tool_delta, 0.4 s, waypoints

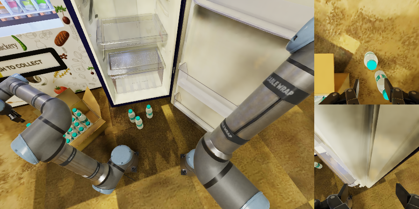R 463 364 305, 2 88 48, 100 2 -7, 88. L -900 841 414, 0 100 0, -76 0 65, 52. Camera 1087, -1 85 53, 100 1 0

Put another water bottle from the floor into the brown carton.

L512505551500500500499
